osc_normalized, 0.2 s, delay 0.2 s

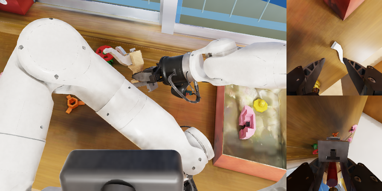R 443 0 200, 19 83 -52, -70 49 53, 30. L 174 -100 82, 6 -3 -100, -82 -57 -3, 55. Camera 0 -25 854, 49 2 -87, 2 -100 -1

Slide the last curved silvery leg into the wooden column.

[0.000, 0.000, 0.000, 0.000, 0.000, 0.000, 1.00, -0.025, -0.015, -0.013, 0.013, 0.015, 0.036, -0.33]
